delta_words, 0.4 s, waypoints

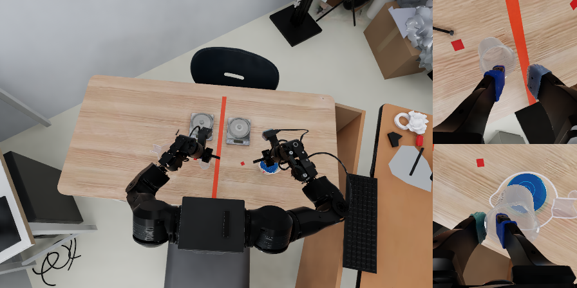R 206 1018 256, -21 98 7, 93 17 33, 6. L -28 1075 277, 34 94 -2, 88 -32 -34, 23. Camera 1182, 1 96 30, 100 -1 0

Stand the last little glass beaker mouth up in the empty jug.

R right 20 down 10 tipnear 6 cw 2 tipright 7 close 6 L right 9 down 12 near 12 tipaway 3 cw 9 tipleft 9 close 1
